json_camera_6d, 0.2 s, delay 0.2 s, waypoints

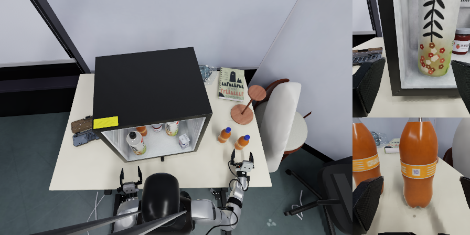R 356 188 971, 18 -89 42, 98 17 -7, 83. L -223 253 885, -14 -93 35, 99 -10 14, 71. Camera 1031, 0 -45 -89
{"right": {"position": [0.356, 0.188, 0.971], "rotation": [0.010, -0.430, -0.903, 0.984, 0.167, -0.069], "gripper": 0.083}, "left": {"position": [-0.223, 0.253, 0.885], "rotation": [0.093, -0.359, -0.929, 0.986, -0.096, 0.136], "gripper": 0.071}}

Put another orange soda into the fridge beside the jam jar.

{"right": {"position": [0.366, 0.140, 0.996], "rotation": [0.004, -0.441, -0.897, 0.985, 0.155, -0.072], "gripper": 0.084}, "left": {"position": [-0.223, 0.253, 0.884], "rotation": [0.081, -0.359, -0.930, 0.987, -0.098, 0.124], "gripper": 0.072}}
